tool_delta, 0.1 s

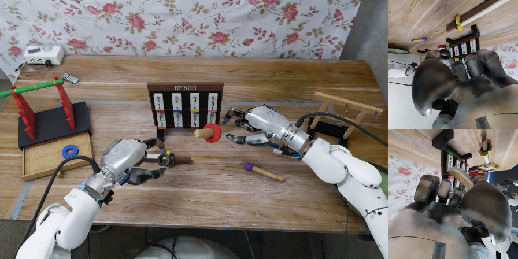R 94 692 483, -89 45 3, 21 48 -85, 24, tips 31 -142 244, 31 -176 244, 29 -143 144, 51 -138 138, 63 -148 117. L -85 696 385, 56 79 26, -7 -27 96, 32, tips -45 149 230, -44 193 230, -14 157 133, 6 160 130, 24 168 117. Camera 877, 0 82 57, 100 0 0

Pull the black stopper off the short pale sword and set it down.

R500500500500500500481i500500500l500500500 L534495515507510499484t500500500i500500500
